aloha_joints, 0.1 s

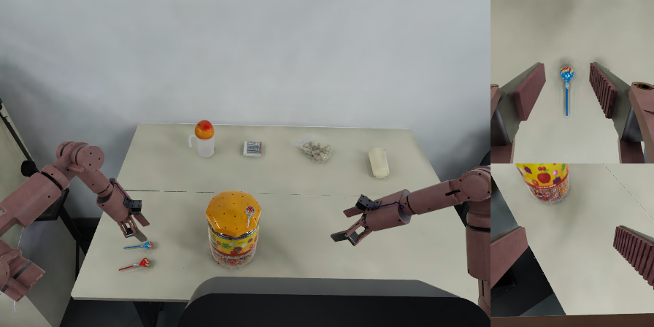R joints -65 76 107 -113 53 111 -30, 450 -200 230, 30 53 -79, 85 -52 -2, 81. L joints -128 -73 111 -70 -51 86 56, 522 333 92, 3 -34 -94, -100 -10 0, 46. Camera -80 49 935, 73 -1 -68, 1 -100 2
[-2.228, -1.268, 1.946, -1.230, -0.898, 1.502, 0.972, 0.56, -1.137, 1.320, 1.863, -1.964, 0.922, 1.932, -0.526, 1.00]

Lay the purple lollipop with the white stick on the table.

[-2.228, -1.268, 1.946, -1.230, -0.898, 1.502, 0.972, 0.58, -1.072, 1.497, 1.745, -1.848, 0.896, 1.742, -0.638, 1.00]
